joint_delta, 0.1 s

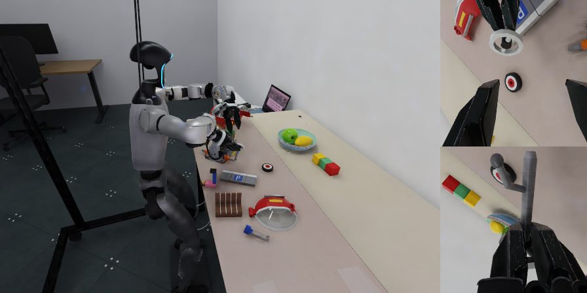R joints -89 -73 83 -34 -75 -43 57, 310 -127 106, 76 -1 -65, -43 74 -51, 7. L joints -90 40 -66 31 -12 -37 -63, 322 -37 153, 2 -69 -73, -34 68 -65, 54. Camera 69 -845 587, 20 83 -53, 97 -23 0

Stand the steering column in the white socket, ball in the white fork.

R510534504472428518531493 L500500500500500500500501
